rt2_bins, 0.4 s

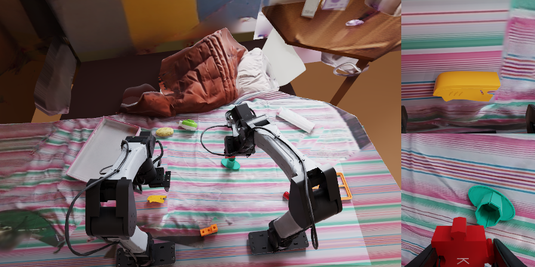R 304 -109 126, 16 25 -95, 4 -97 -25, 43. L 214 192 69, -25 -3 -97, -6 -100 5, 96. Camera -95 31 943, 52 -4 -85, -11 -99 -2

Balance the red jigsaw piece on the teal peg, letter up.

0 128 127 119 104 148 141 157 128 128 128 128 129 128 3
